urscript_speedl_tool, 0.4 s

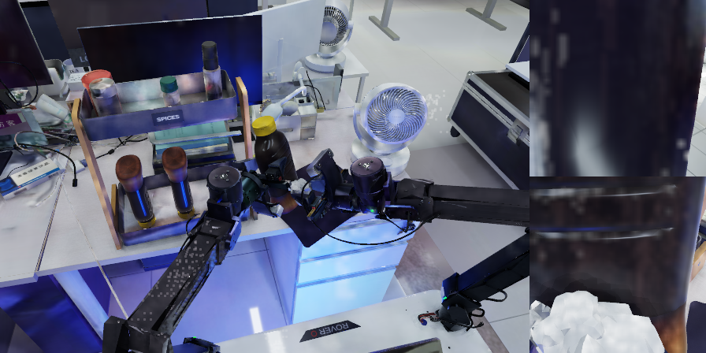R 83 599 587, -78 34 52, 55 -1 83, 44. L 17 533 618, 54 0 84, -80 32 51, 56. Camera 867, 0 69 73, 100 0 0

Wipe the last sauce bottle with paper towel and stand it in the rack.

speedl(in_tool([-0.002, 0.002, 0.002, -0.01, 0.00, 0.02]), a=5) # right
rq_move(255) # right
speedl(in_tool([-0.001, 0.001, -0.001, 0.00, 0.00, 0.00]), a=5) # left
rq_move(209) # left
